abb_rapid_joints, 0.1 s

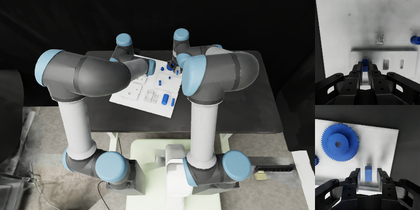R joints -175 -58 98 -130 -90 16, 608 -61 41, -1 0 -100, -19 -98 1, 28. L joints -196 -64 108 -135 -90 2, 586 226 42, 1 1 -100, -30 -95 -1, 9. Camera -144 47 1025, 46 2 -89, -1 -100 -2
T_ROB_R: MoveAbsJ [-174.8,-58.3,98.3,-129.5,-90.2,15.9], vmax, fine, tool0;
T_ROB_R: g_MoveTo 27.7;
T_ROB_L: MoveAbsJ [-195.6,-63.7,108.1,-134.6,-89.6,1.9], vmax, fine, tool0;
T_ROB_L: g_MoveTo 8.6;

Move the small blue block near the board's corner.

T_ROB_R: g_MoveTo 27.4;
T_ROB_L: MoveAbsJ [-195.7,-63.4,108.2,-134.9,-89.6,1.9], vmax, fine, tool0;
T_ROB_L: g_MoveTo 0.0;
